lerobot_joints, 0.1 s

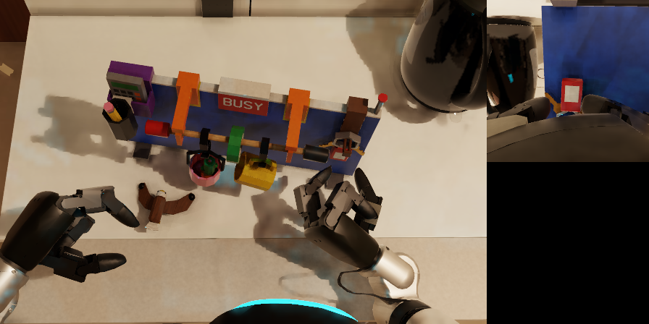R joints -34 -26 88 52 -87 72 -53, 351 -91 103, 100 -7 -5, 7 100 -1, 31, tips -30 64 127, -27 102 122, -56 44 54. L joints 26 56 8 -13 -21 -27 -13, 203 170 184, 1 -88 -47, 89 -20 41, 33, tips 7 66 131, 4 106 135, 43 41 59. Camera 16 30 871, 40 2 -92, 10 -100 2
{"right_j1.pos": -34.2, "right_j2.pos": -25.8, "right_j3.pos": 88.4, "right_j4.pos": 51.7, "right_j5.pos": -86.7, "right_j6.pos": 71.9, "right_j7.pos": -52.9, "right_grip.pos": 33, "right_thumb_x.pos": -30.3, "right_thumb_y.pos": 63.5, "right_thumb_z.pos": 126.9, "right_index_x.pos": -27.5, "right_index_y.pos": 102.1, "right_index_z.pos": 122.4, "right_middle_x.pos": -56.1, "right_middle_y.pos": 44.3, "right_middle_z.pos": 53.9, "left_j1.pos": 26.5, "left_j2.pos": 56.4, "left_j3.pos": 7.5, "left_j4.pos": -12.5, "left_j5.pos": -21.3, "left_j6.pos": -27.5, "left_j7.pos": -13.1, "left_grip.pos": 33, "left_thumb_x.pos": 7.2, "left_thumb_y.pos": 65.8, "left_thumb_z.pos": 131.2, "left_index_x.pos": 4.5, "left_index_y.pos": 106.5, "left_index_z.pos": 135.0, "left_middle_x.pos": 43.0, "left_middle_y.pos": 40.9, "left_middle_z.pos": 58.8}

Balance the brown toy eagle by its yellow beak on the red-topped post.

{"right_j1.pos": -32.4, "right_j2.pos": -33.8, "right_j3.pos": 93.3, "right_j4.pos": 38.4, "right_j5.pos": -92.8, "right_j6.pos": 75.7, "right_j7.pos": -43.3, "right_grip.pos": 40, "right_thumb_x.pos": -30.2, "right_thumb_y.pos": 64.1, "right_thumb_z.pos": 126.8, "right_index_x.pos": -27.3, "right_index_y.pos": 101.5, "right_index_z.pos": 122.3, "right_middle_x.pos": -56.0, "right_middle_y.pos": 44.3, "right_middle_z.pos": 53.8, "left_j1.pos": 21.3, "left_j2.pos": 50.7, "left_j3.pos": 7.7, "left_j4.pos": -6.0, "left_j5.pos": -2.4, "left_j6.pos": -39.3, "left_j7.pos": -7.5, "left_grip.pos": 30, "left_thumb_x.pos": 7.2, "left_thumb_y.pos": 65.5, "left_thumb_z.pos": 131.3, "left_index_x.pos": 4.6, "left_index_y.pos": 106.8, "left_index_z.pos": 135.1, "left_middle_x.pos": 43.0, "left_middle_y.pos": 41.0, "left_middle_z.pos": 58.7}
